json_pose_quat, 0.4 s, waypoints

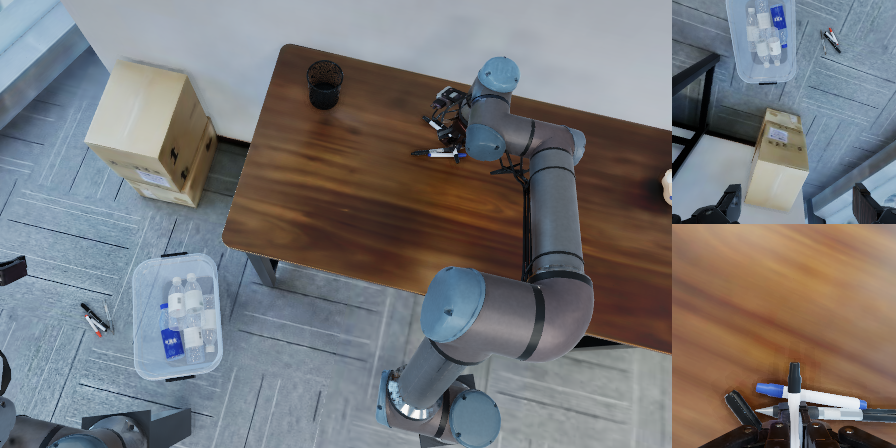R 645 -488 767, 0 0 -100, -7 100 0, 9. L 374 467 996, 48 -1 -88, 1 100 0, 87. Camera 138 -74 1854, 28 -8 -96, -10 -99 5
{"right": {"position": [0.645, -0.488, 0.767], "rotation": [0.000, -0.035, 0.999, 0.002], "gripper": 0.009}, "left": {"position": [0.374, 0.467, 0.996], "rotation": [0.249, 0.006, 0.969, -0.001], "gripper": 0.087}}

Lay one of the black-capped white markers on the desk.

{"right": {"position": [0.657, -0.487, 0.864], "rotation": [0.003, -0.036, 0.999, 0.001], "gripper": 0.000}}
